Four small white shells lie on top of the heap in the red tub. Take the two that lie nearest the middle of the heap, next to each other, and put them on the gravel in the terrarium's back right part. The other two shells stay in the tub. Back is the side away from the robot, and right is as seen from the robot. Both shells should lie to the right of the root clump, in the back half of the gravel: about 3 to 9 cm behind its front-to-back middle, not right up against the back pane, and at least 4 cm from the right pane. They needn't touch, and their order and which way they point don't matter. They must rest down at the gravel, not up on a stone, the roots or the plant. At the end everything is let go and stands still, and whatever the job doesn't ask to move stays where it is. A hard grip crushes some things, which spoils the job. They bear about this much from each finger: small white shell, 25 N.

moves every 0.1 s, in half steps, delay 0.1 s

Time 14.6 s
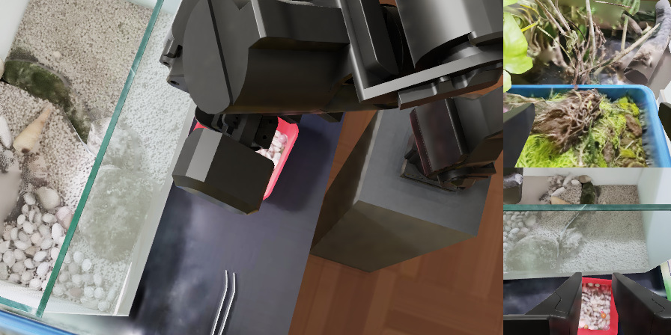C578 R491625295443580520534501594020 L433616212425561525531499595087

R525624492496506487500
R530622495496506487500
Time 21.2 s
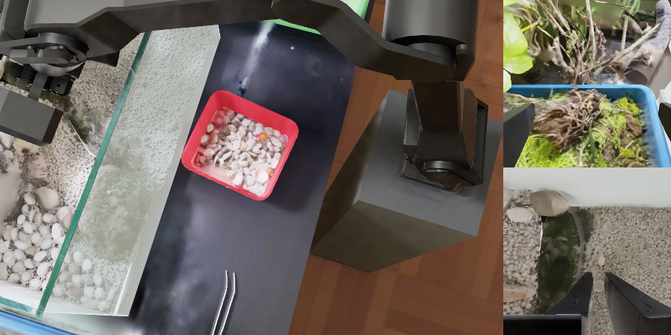C578 R447669319466590526536487592007 L433616212425561525531499595087

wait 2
R499522506504502497500
R502562522513508496500
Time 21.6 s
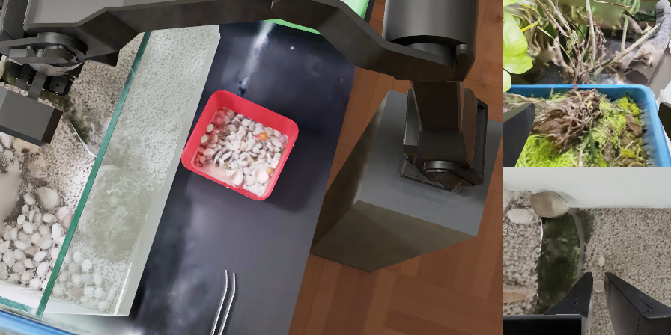C578 R447669319466590526536487592007 L433616212425561525531499595087

R505574528515510495500
R505544515509506496500
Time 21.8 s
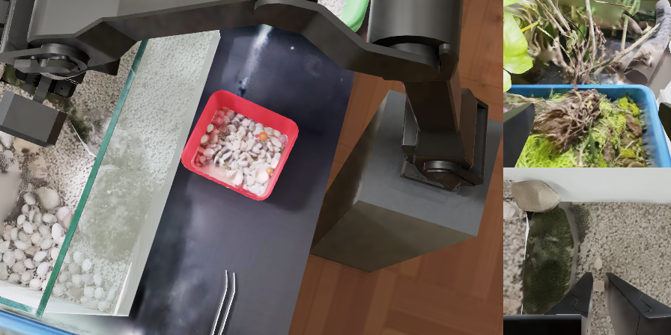C578 R447676321469590532538481591007 L433616212425561525531499595087

R501510504
hold
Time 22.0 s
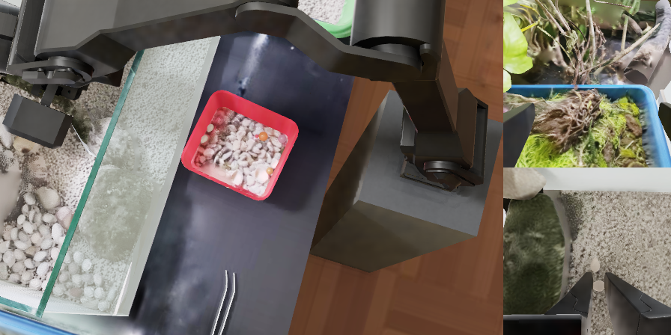C578 R447679323470589535539479589007 L433616212425561525531499595087

hold
hold
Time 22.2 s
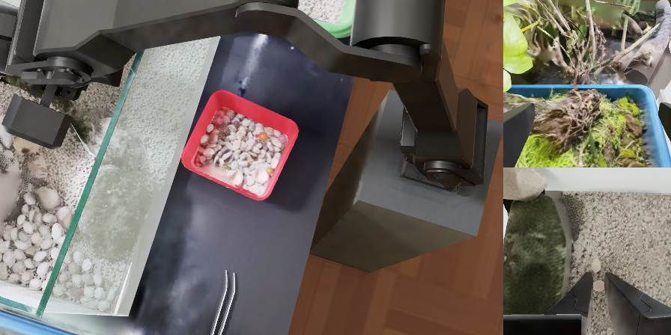C578 R447679322470589534539479589007 L433616212425561525531499595087

hold
R500500500500500500508
R500500500500500500508
R500500500500500500505
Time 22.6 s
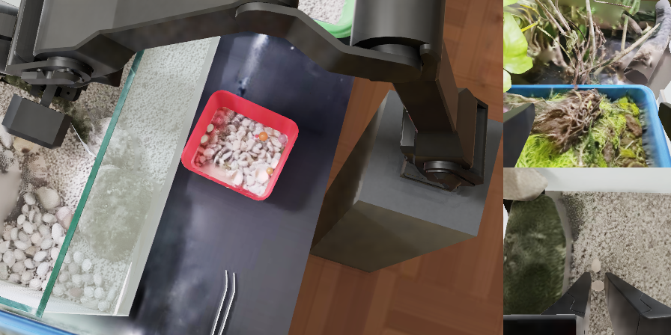C578 R447679322470589534539479589012 L433616212425561525531499595087

hold
hold
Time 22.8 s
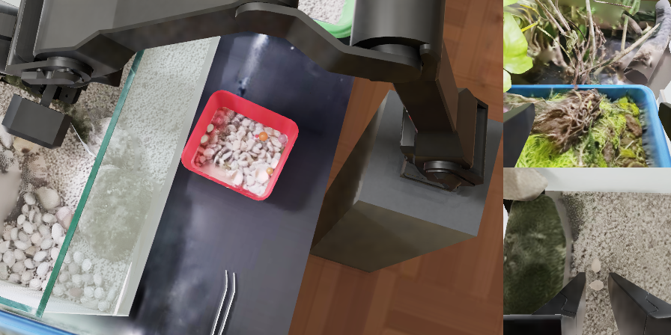C578 R447679322470589534539479589015 L433616212425561525531499595087

hold
R500490498
R502480498498498502500
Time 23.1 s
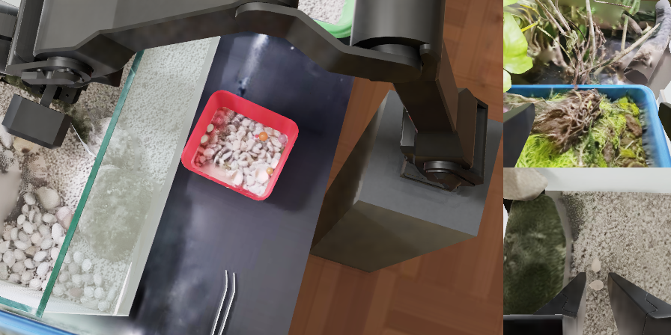C578 R447679322470589534539479589015 L433616212425561525531499595087

R499462492494496503500
R498450486491494504500
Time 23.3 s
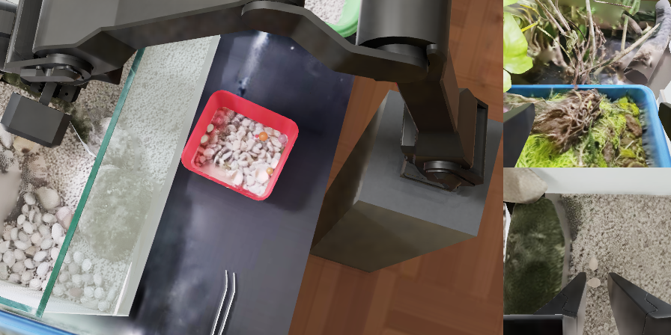C578 R447677322470589534539479590015 L433616212425561525531499595087

R494434479485492507500
R495424470479490508500
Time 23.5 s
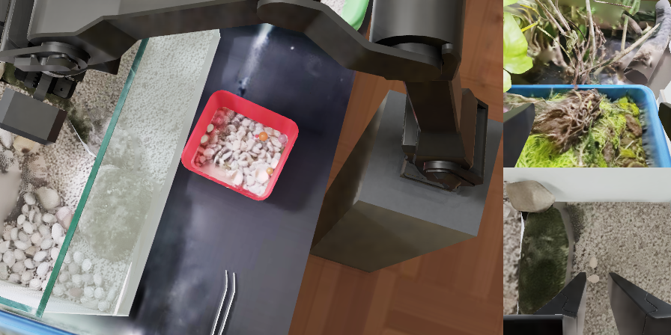C578 R447671321468590530538483591015 L433616212425561525531499595087

R504418475483490509500
R513420479487492508500
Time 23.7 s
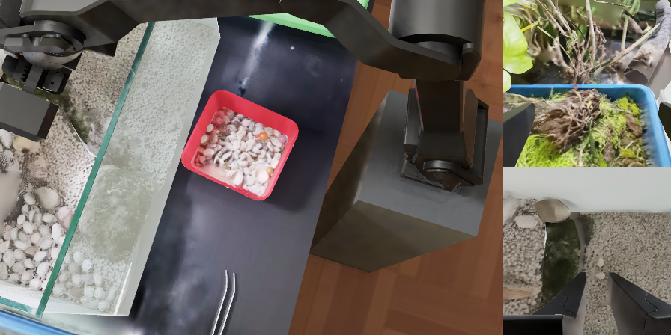C578 R447666319465591524536489593015 L433616212425561525531499595087

R520422486493494507500
R522420486495496507500
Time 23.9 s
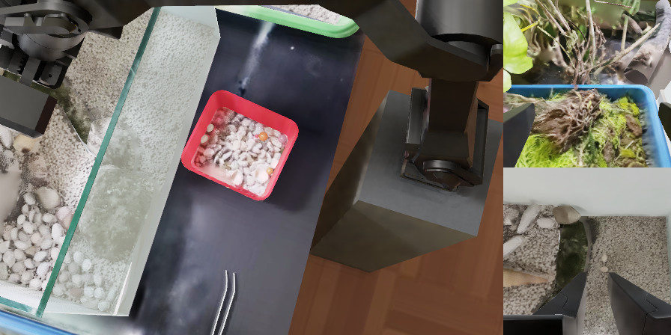C578 R448656316461590518533496594015 L433616212425561525531499595087

R522426488495496507500
R521432490497498507500
